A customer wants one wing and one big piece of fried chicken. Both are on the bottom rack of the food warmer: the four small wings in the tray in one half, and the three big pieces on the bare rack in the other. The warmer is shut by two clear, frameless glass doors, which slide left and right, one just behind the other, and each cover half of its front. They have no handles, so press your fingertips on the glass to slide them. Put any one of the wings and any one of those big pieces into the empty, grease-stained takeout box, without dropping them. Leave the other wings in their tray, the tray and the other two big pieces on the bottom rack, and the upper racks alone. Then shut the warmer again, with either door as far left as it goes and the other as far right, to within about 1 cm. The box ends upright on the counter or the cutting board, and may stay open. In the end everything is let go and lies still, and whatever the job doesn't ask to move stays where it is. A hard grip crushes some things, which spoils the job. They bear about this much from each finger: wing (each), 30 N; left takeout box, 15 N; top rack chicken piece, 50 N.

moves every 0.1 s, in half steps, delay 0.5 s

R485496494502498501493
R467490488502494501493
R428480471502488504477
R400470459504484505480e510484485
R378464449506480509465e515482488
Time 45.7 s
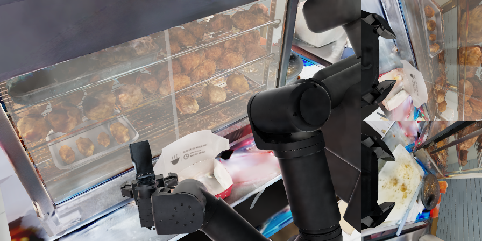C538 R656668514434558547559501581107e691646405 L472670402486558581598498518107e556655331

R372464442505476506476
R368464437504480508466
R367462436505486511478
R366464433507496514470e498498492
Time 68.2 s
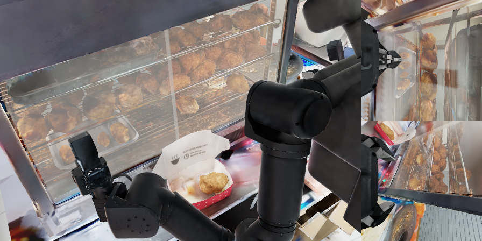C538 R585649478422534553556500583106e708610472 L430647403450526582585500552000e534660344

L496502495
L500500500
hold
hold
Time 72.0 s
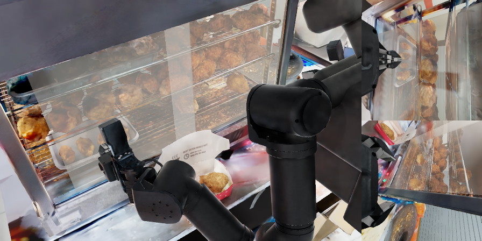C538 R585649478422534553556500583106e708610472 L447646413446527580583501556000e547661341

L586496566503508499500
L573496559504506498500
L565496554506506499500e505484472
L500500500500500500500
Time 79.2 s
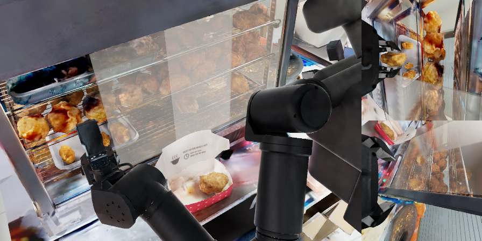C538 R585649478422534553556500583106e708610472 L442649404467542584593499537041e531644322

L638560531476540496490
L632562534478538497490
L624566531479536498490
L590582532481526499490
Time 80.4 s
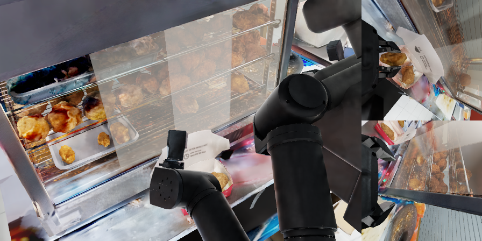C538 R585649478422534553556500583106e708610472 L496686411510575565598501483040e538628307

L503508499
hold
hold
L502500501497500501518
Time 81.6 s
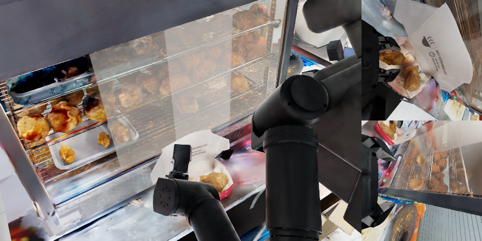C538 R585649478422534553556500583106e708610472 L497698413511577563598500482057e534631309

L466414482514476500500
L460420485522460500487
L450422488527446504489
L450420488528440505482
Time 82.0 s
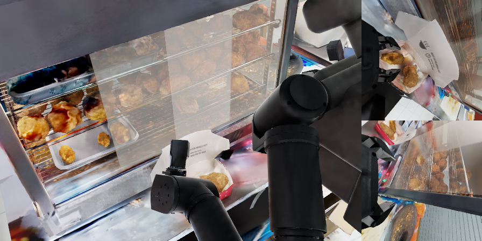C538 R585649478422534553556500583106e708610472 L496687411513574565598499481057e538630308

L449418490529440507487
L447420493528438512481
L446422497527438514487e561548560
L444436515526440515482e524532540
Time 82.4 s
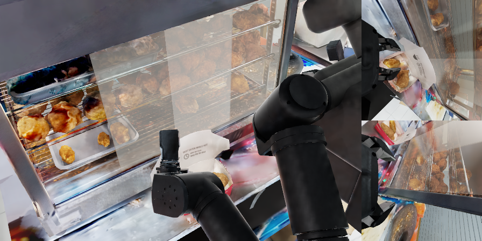C538 R585649478422534553556500583106e708610472 L488671407494565576600500508045e551633310

L439454526520440516488
L448466542519446515487
L454470551519452515493e472552559
L471480543514468512491e470534537
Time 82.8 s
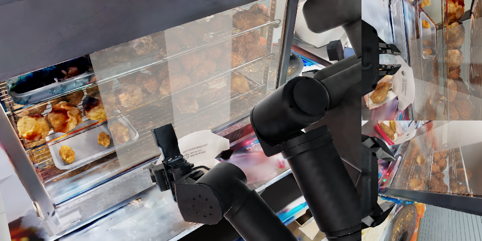C538 R585649478422534553556500583106e708610472 L478656406455548575586500551023e566644320

L485490536508484506500
L493496517503494502500
L499498509e489502498
Le493496493
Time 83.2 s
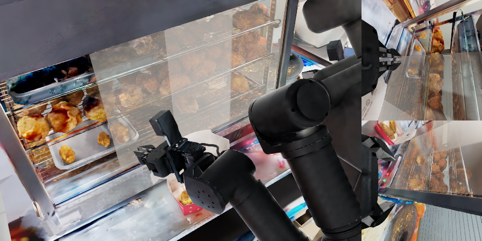C538 R585649478422534553556500583106e708610472 L464648410421532552555502583004e567652329

hold
hold
hold
L494500508
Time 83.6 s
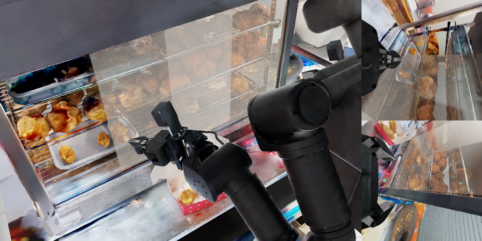C538 R585649478422534553556500583106e708610472 L462646414416527547549500587000e564655333

L490500518500498500500
L486498524
L485498529502498501500e446500490
L487496520e448490474
L494500513
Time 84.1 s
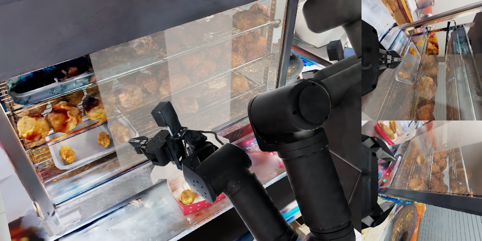C538 R585649478422534553556500583106e708610472 L462647414416528547549500587000e562656333

L494502508
L495500511e469488481
L492498512e459484475
L493498517
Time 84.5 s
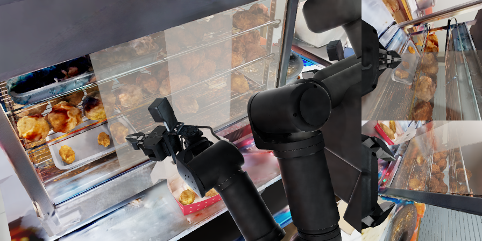C538 R585649478422534553556500583106e708610472 L459646419415527546548500588000e555657333

L495498518
L490498515503506499500e470488484
L475498505503506499500e462480477
L459500496
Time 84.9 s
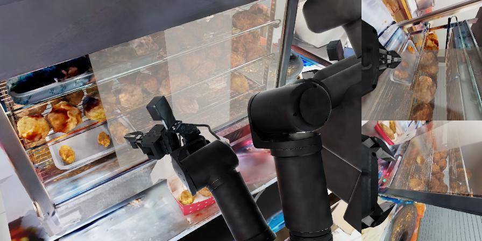C538 R585649478422534553556500583106e708610472 L457647419414527543545501589000e550655330

L439498483
L430498479
L423498474
L421498473
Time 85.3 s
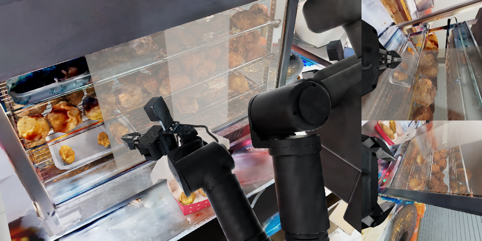C538 R585649478422534553556500583106e708610472 L455647418415527544546501589000e546652326

L424498473
L426498474
L429500476503504499500
L433500478504506498500
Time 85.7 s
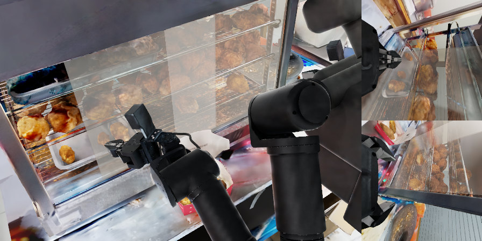C538 R585649478422534553556500583106e708610472 L442647409414527544546502589000e541649323

L446500487504506498500
L457500492503506499500
L475500505503506499500
L488500511501506498500
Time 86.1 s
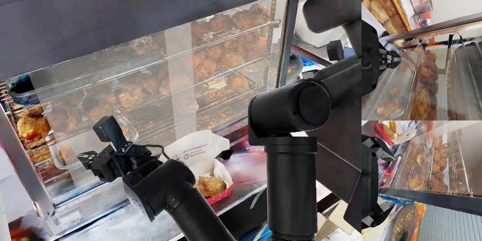C538 R585649478422534553556500583106e708610472 L426647400414527543545502589000e535647322

L513498499502508497514
L500500500500500500508
L500500500500500500506
L505500511
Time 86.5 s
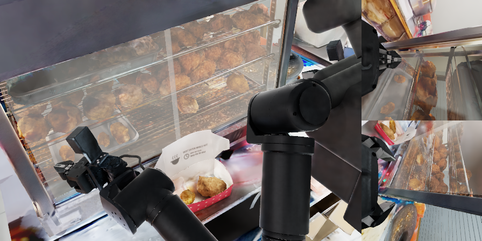C538 R585649478422534553556500583106e708610472 L416647393414527543545501589000e531645322

L504498505
L502498504
L502498504
L506498499500502500540
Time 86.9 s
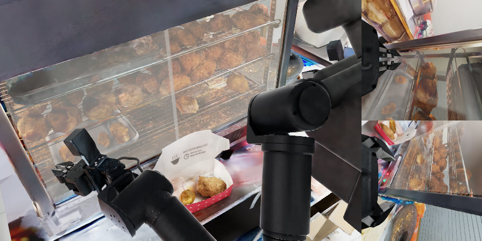C538 R585649478422534553556500583106e708610472 L417647393415527544546501589007e531645321

L511496495501504498540
L515496496501504498540
L517496497500504500532
L516498491500504500500
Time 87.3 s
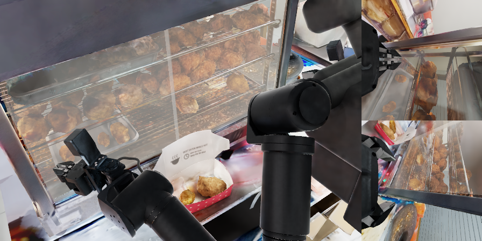C538 R585649478422534553556500583106e708610472 L417647394415527545547500588007e531644321

L513498485498502499490
L519498479499504497466
L526498476498506496470
L530500474495508497504
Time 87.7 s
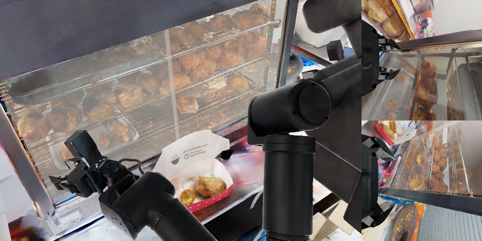C538 R585649478422534553556500583106e708610472 L419647393416528547549500587059e533644320

L531500480495510497515
L527502482498508496531
L525502485498506496522
L523502487497506498534
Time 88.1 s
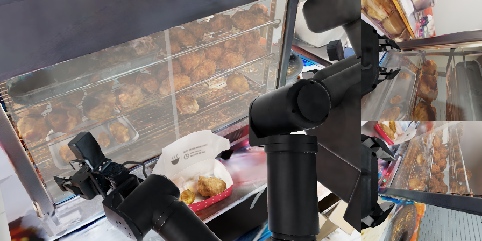C538 R585649478422534553556500583106e708610472 L423647390419530550552499585035e537642317

L523502487495508497524
L522502486497506498531
L519500486497506498520
L511500491498502499512
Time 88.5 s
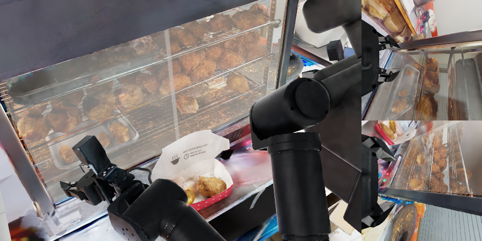C538 R585649478422534553556500583106e708610472 L429647387423533555558499581066e541639313

L502500494
hold
hold
hold
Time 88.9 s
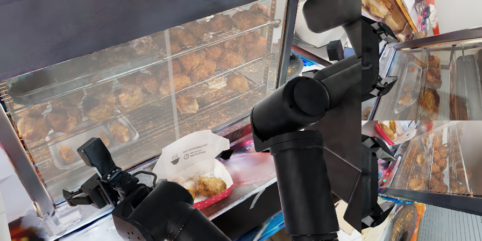C538 R585649478422534553556500583106e708610472 L434647385427535559563499578103e544636311

hold
hold
hold
hold
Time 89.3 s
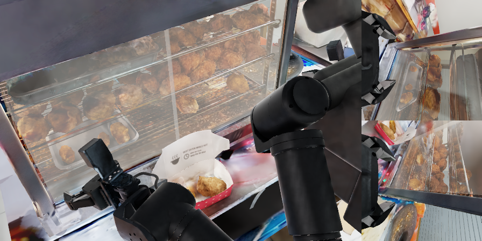C538 R585649478422534553556500583106e708610472 L434647385427535559563500578106e545635310

hold
hold
hold
hold
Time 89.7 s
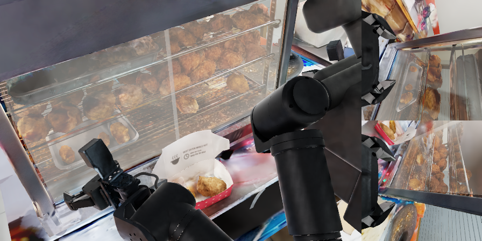C538 R585649478422534553556500583106e708610472 L434647385427535559563500578106e545635310

hold
hold
hold
hold
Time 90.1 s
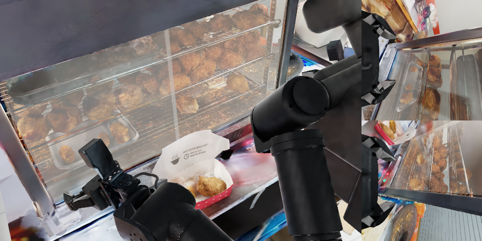C538 R585649478422534553556500583106e708610472 L434647385427536559563500578106e545635310

done
